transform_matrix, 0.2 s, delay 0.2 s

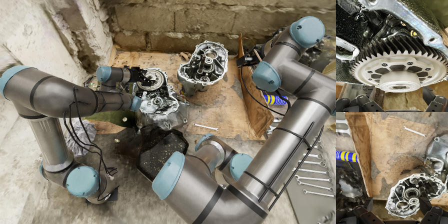R 372 -387 405, 46 1 -89, 1 100 1, 88. L 575 45 135, 39 -70 -60, 87 50 -2, 88. Camera -135 -19 986, 48 -2 -88, -7 -100 -2
right matrix: -0.885 0.008 0.465 0.372 0.014 1.000 0.008 -0.387 -0.465 0.014 -0.885 0.405; gripper: 0.088
left matrix: -0.316 0.867 0.386 0.575 0.516 0.498 -0.697 0.045 -0.796 -0.020 -0.605 0.135; gripper: 0.088

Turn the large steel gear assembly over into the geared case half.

left matrix: -0.317 0.866 0.387 0.576 0.516 0.500 -0.695 0.045 -0.796 -0.021 -0.605 0.128
